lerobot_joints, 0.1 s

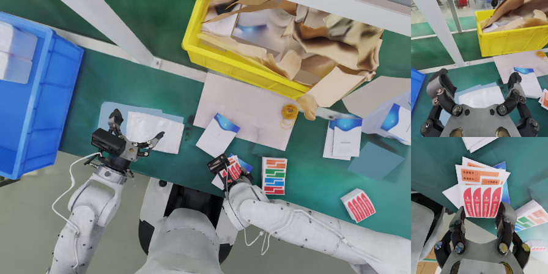R joints -18 -54 -18 -119 -23 41 71, 218 -94 33, 1 0 -100, 77 -64 0, 72. L joints 128 -78 -93 -136 79 -3 -16, 349 237 207, 94 -16 -29, -17 -98 -1, 120. Camera 408 65 782, -10 -1 -100, 28 -96 -1
{"right_j1.pos": -17.7, "right_j2.pos": -54.1, "right_j3.pos": -18.0, "right_j4.pos": -118.7, "right_j5.pos": -23.5, "right_j6.pos": 41.4, "right_j7.pos": 70.9, "right_grip.pos": 60, "left_j1.pos": 128.1, "left_j2.pos": -77.8, "left_j3.pos": -92.7, "left_j4.pos": -136.5, "left_j5.pos": 79.1, "left_j6.pos": -3.4, "left_j7.pos": -15.8, "left_grip.pos": 100}

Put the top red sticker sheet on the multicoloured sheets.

{"right_j1.pos": -18.4, "right_j2.pos": -55.7, "right_j3.pos": -18.1, "right_j4.pos": -117.5, "right_j5.pos": -23.6, "right_j6.pos": 41.9, "right_j7.pos": 70.6, "right_grip.pos": 56, "left_j1.pos": 128.1, "left_j2.pos": -77.8, "left_j3.pos": -92.7, "left_j4.pos": -136.5, "left_j5.pos": 79.1, "left_j6.pos": -3.4, "left_j7.pos": -15.8, "left_grip.pos": 100}
